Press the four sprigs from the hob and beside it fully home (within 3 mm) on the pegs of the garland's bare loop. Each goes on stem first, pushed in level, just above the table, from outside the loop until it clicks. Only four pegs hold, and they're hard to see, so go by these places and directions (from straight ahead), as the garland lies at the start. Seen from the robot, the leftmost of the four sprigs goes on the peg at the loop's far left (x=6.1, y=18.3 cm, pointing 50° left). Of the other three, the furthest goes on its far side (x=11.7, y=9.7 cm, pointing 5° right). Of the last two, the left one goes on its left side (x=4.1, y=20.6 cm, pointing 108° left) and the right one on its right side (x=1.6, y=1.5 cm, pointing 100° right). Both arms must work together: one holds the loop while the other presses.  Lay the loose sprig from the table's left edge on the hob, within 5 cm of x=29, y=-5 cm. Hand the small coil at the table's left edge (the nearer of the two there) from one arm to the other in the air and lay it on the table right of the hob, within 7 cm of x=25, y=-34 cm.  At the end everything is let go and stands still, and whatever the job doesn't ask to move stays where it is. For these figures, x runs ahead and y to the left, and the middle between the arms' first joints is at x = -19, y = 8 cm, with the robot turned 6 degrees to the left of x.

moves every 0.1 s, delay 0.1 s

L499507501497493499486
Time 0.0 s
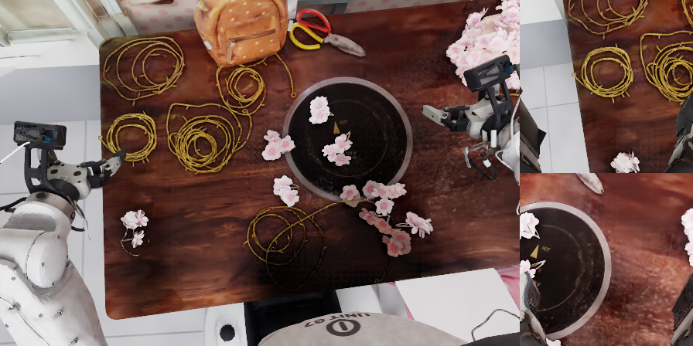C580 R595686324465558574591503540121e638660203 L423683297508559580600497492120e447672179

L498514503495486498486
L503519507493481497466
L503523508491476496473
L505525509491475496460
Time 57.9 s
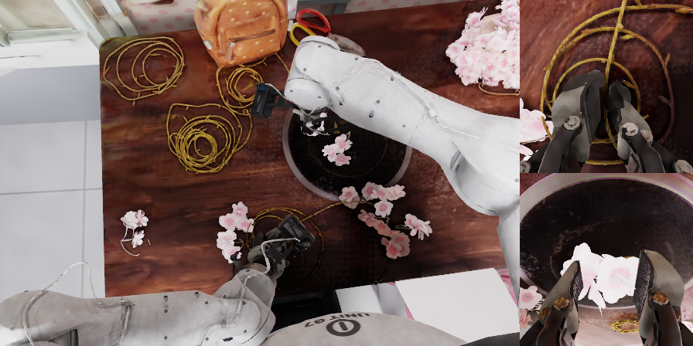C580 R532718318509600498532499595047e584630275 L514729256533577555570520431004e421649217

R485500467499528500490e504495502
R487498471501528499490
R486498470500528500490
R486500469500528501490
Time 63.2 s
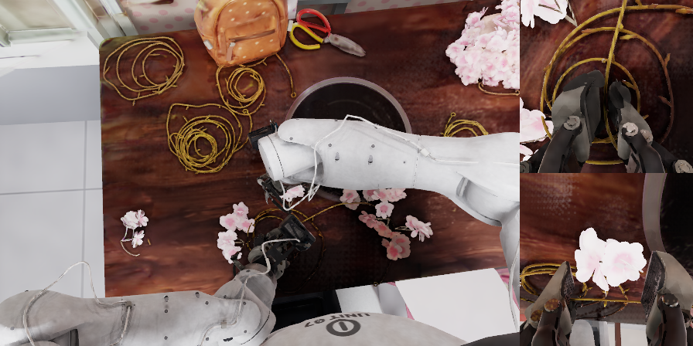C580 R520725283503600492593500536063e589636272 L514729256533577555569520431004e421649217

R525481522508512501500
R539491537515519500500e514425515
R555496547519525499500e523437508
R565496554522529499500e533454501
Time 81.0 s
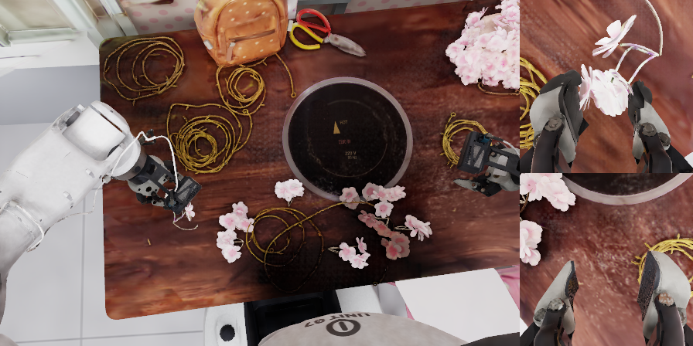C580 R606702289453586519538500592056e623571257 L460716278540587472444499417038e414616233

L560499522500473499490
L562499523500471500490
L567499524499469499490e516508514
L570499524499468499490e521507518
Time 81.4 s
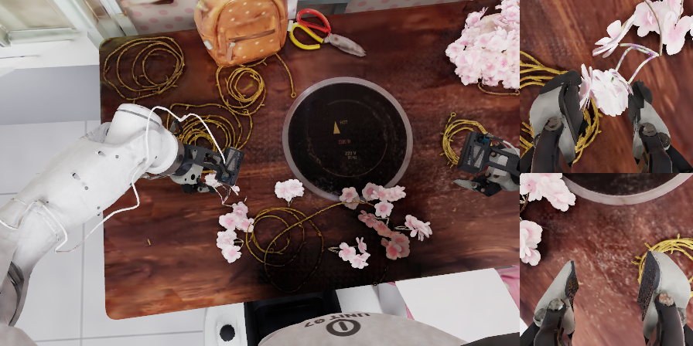C580 R606702289453586519538500592056e623571257 L481716287548587490479501402038e417620236

L566500523498469501490
L563498521499473500490
L560499522500473500490
L561499520500473499490e534527512
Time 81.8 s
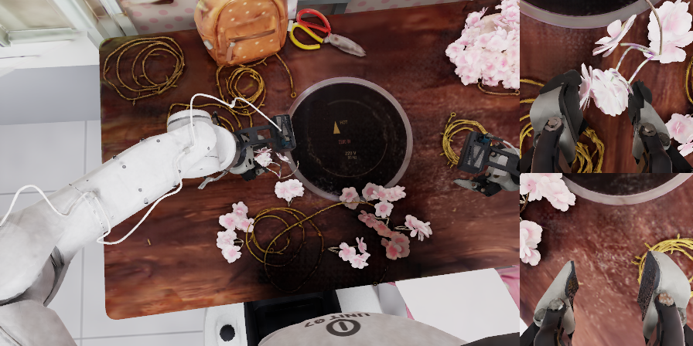C580 R606702289453586519538500592056e623571257 L506716298547588512525500403038e427624243

L561499521500473498490e540530511
L561499521500472498490
L561499522500472499490
L557503521500473499490
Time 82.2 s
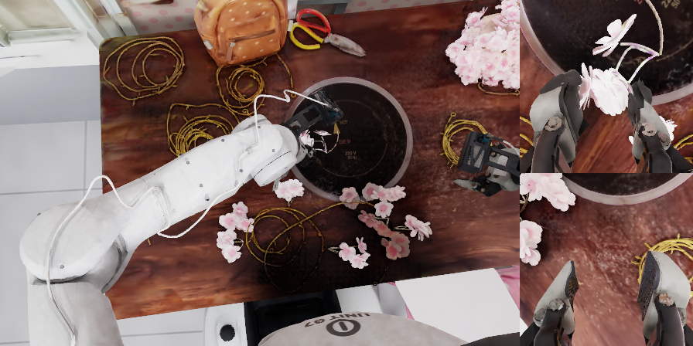C580 R606702289453586519538500592056e623571257 L530716307538587531563500422038e444634248

L553507520500473499490
L533515511499484499490e547519495
L518519504499496499490e527516492
L502527502
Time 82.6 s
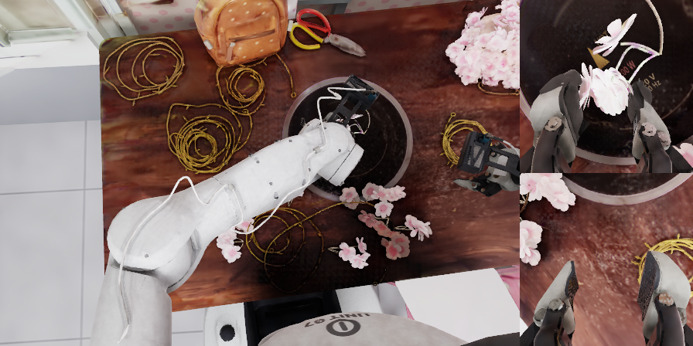C580 R606702289453586519538500592056e623571257 L547720313529587540582500442038e466641249

L502529501
L500524500
L499517499
L500508500
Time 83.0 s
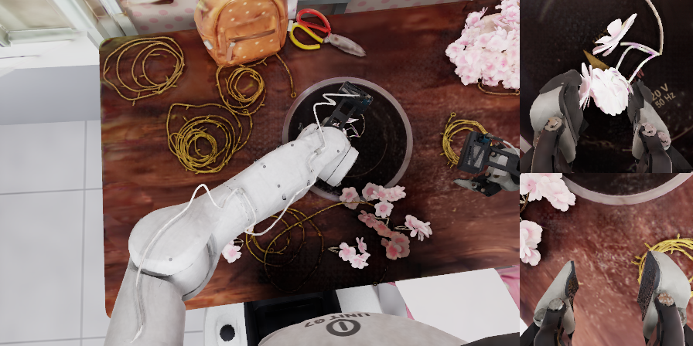C580 R606702289453586519538500592056e623571257 L548729314528587540582499443038e471645247

L501503499
hold
hold
L501500500500500500518
L501500500500500500518
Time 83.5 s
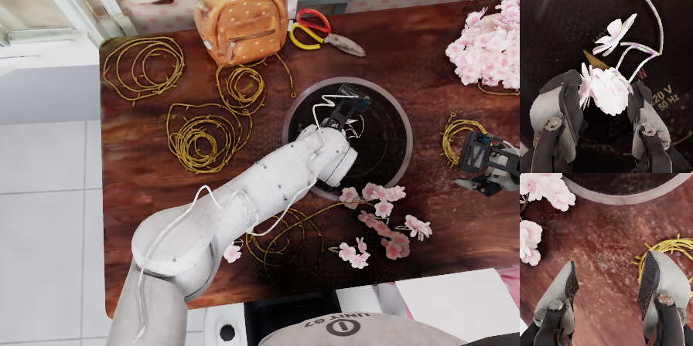C580 R606702289453586519538500592056e623571257 L548731314528587540582499443039e471645246

L500500500500500500514
hold
L500491500
L500483500
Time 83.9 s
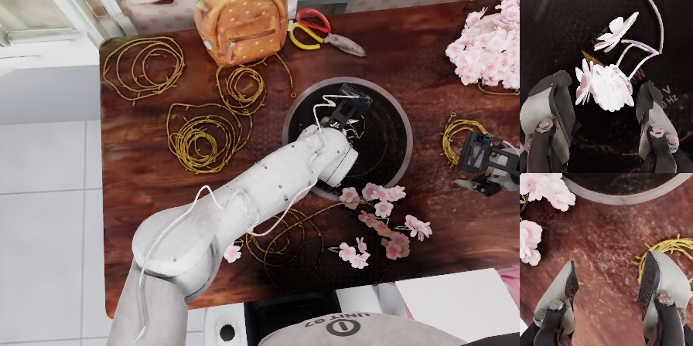C580 R606702289453586519538500592056e623571257 L548730314528587540582499443054e471645246

L499470502
L498462503
L494457497501500499519
L490454491501500499519
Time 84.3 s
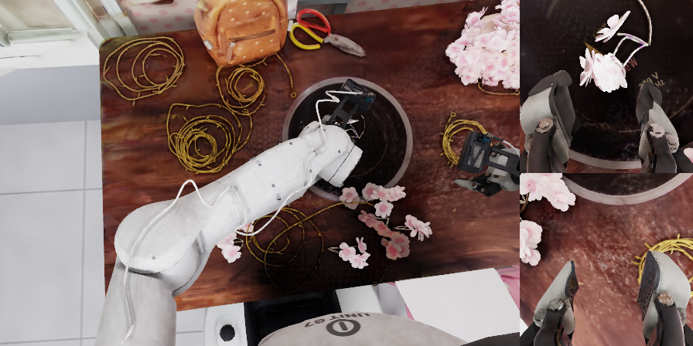C580 R606702289453586519538500592056e623571257 L547720312528588539582499443057e466642248

L490463493502500499519
L494473495502501499510e483496500
L497486498501501500506e492500499
L500494500
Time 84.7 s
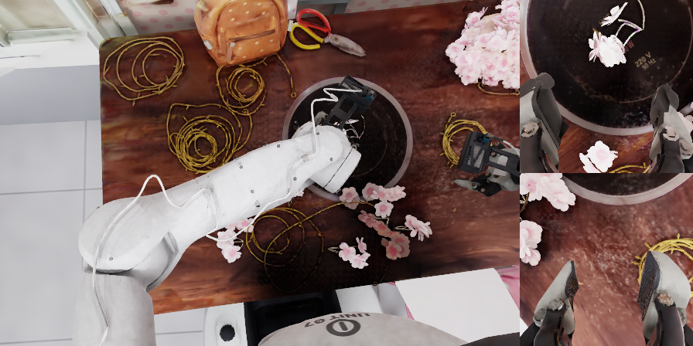C580 R606702289453586519538500592056e623571257 L543708309528587540582500443079e457639249

hold
hold
hold
hold
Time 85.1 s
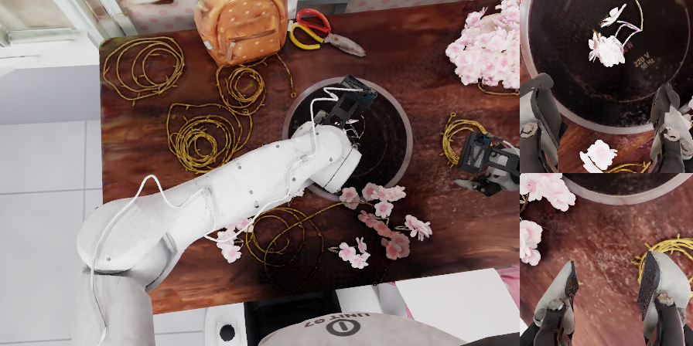C580 R606702289453586519538500592056e623571257 L543708309529587540582499443080e456639249

hold
hold
hold
hold
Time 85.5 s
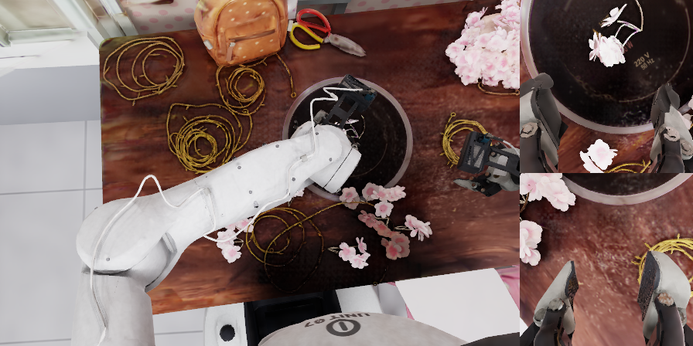C580 R606702289453586519538500592056e623571257 L543708309529587540582499443080e456639249

hold
hold
hold
hold
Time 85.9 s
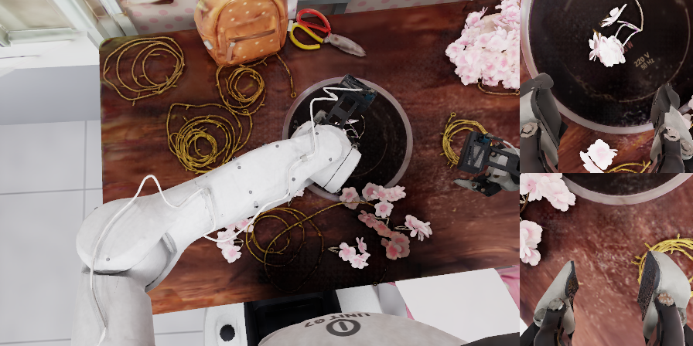C580 R606702289453586519538500592056e623571257 L543708309529587540582499443080e456639249

hold
hold
hold
hold
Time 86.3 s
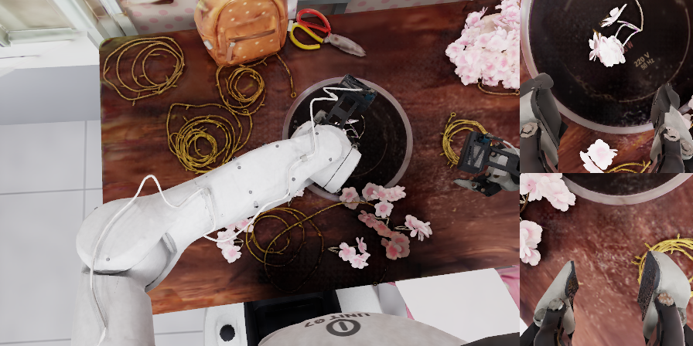C580 R606702289453586519538500592056e623571257 L543708309529587540582499443080e456639249

done
